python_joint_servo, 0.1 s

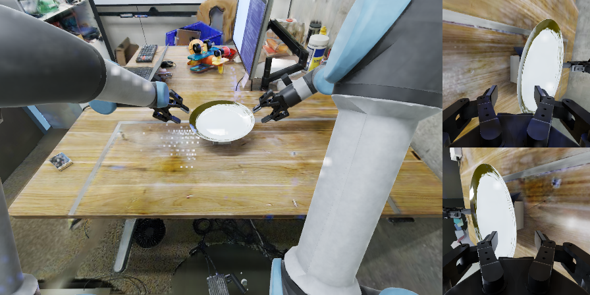R joints -198 -58 92 -103 -43 -27, 650 -131 124, -1 77 -64, -1 -64 -77, 56. L joints -181 -55 94 -130 -140 -3, 650 180 126, 0 -76 -64, 1 -64 76, 55. Camera -4 30 628, 69 -1 -72, -1 -100 -1
right.servo_j([-3.457, -1.013, 1.612, -1.804, -0.754, -0.470])
right.gripper.move(0.056)
left.servo_j([-3.167, -0.968, 1.638, -2.266, -2.441, -0.048])
left.gripper.move(0.055)

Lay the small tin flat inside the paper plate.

right.servo_j([-3.511, -1.049, 1.554, -1.672, -0.777, -0.539])
right.gripper.move(0.060)
left.servo_j([-3.089, -1.023, 1.663, -2.209, -2.361, -0.050])
left.gripper.move(0.085)
